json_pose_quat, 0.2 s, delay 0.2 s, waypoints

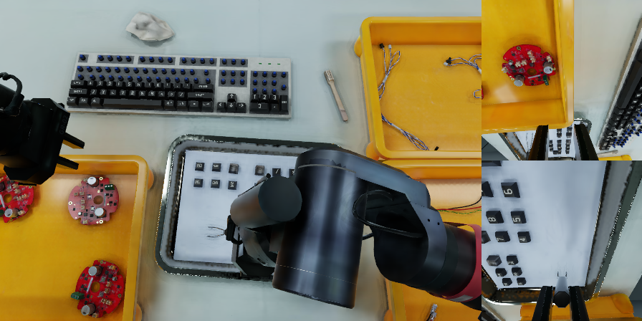R 171 -1 93, 2 26 -97, -100 9 0, 14. L 289 274 131, -2 -25 -97, 100 -9 0, 22. Camera 139 4 604, 29 1 -96, 0 -100 -1
{"right": {"position": [0.171, -0.001, 0.093], "rotation": [0.096, -0.670, 0.731, 0.089], "gripper": 0.014}, "left": {"position": [0.289, 0.274, 0.131], "rotation": [0.087, 0.731, 0.670, -0.095], "gripper": 0.022}}

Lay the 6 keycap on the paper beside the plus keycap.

{"right": {"position": [0.170, -0.001, 0.088], "rotation": [0.096, -0.671, 0.730, 0.089], "gripper": 0.000}, "left": {"position": [0.289, 0.275, 0.130], "rotation": [0.087, 0.731, 0.670, -0.094], "gripper": 0.021}}
